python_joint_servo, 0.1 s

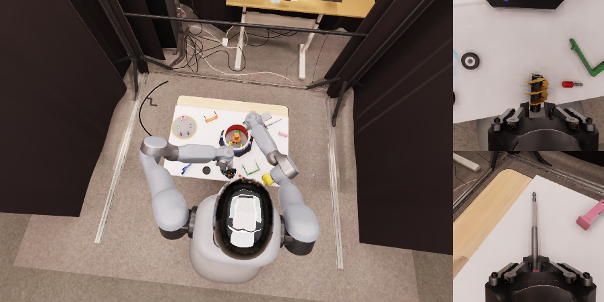R joints -12 91 -17 32 95 3 66, 658 -170 11, 32 -35 -88, -83 -55 -8, 11. L joints -2 -59 77 -95 -148 23 -56, 284 32 24, -18 -14 -97, -11 -98 16, 24. Camera -1 42 1400, 31 2 -95, 10 -99 1
right.servo_j([-0.212, 1.581, -0.303, 0.551, 1.663, 0.057, 1.143])
right.gripper.move(0.011)
left.servo_j([-0.036, -1.034, 1.350, -1.666, -2.577, 0.394, -0.969])
left.gripper.move(0.024)

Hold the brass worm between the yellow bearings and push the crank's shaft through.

right.gripper.move(0.000)
left.servo_j([-0.032, -1.001, 1.363, -1.711, -2.507, 0.389, -0.931])
